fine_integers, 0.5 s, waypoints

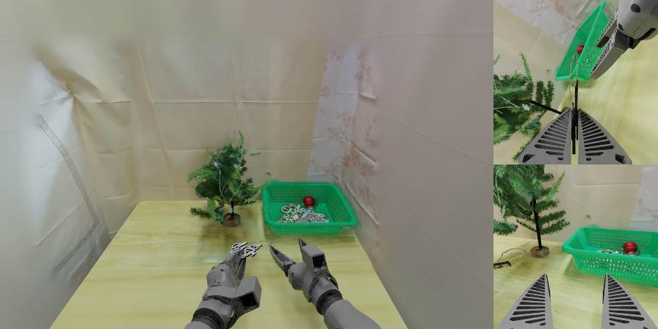R 500 -106 76, 91 23 -34, 25 -97 1, 98. L 442 47 109, 90 -24 -36, -43 -37 -82, 8. Base. Camera 46 27 662, 87 0 -50, 0 -100 -1
50024,-10563,7574,-24430,-3181,-17148,9848,44162,4676,10937,-17810,14158,-14301,761,0,0,0

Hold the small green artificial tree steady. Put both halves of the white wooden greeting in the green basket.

47131,-18807,6918,-25318,-1240,-17618,10002,52559,-4293,14620,-15360,16896,-12806,0,-4,0,-3
